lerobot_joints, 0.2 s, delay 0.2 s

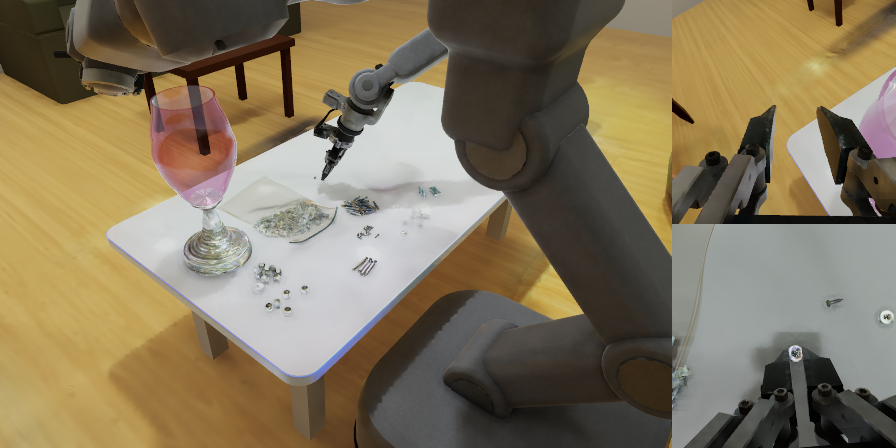R joints -15 55 -58 79 90 -28 33, 506 -112 34, 38 14 -91, 35 -94 0, 11. L joints -58 0 108 -106 -61 5 8, 556 385 417, 82 -31 -49, -48 -83 -29, 30. Camera -296 766 734, 53 -61 -59, -76 -65 -1
{"right_j1.pos": -15.1, "right_j2.pos": 55.0, "right_j3.pos": -57.9, "right_j4.pos": 78.6, "right_j5.pos": 89.8, "right_j6.pos": -27.5, "right_j7.pos": 32.9, "right_grip.pos": 12, "left_j1.pos": -58.0, "left_j2.pos": 0.0, "left_j3.pos": 108.0, "left_j4.pos": -105.5, "left_j5.pos": -60.8, "left_j6.pos": 5.4, "left_j7.pos": 7.8, "left_grip.pos": 34}

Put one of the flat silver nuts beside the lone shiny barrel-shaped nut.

{"right_j1.pos": -16.9, "right_j2.pos": 50.9, "right_j3.pos": -58.0, "right_j4.pos": 88.5, "right_j5.pos": 91.6, "right_j6.pos": -26.5, "right_j7.pos": 39.4, "right_grip.pos": 9, "left_j1.pos": -58.0, "left_j2.pos": 0.0, "left_j3.pos": 107.9, "left_j4.pos": -105.5, "left_j5.pos": -60.8, "left_j6.pos": 5.4, "left_j7.pos": 7.8, "left_grip.pos": 34}
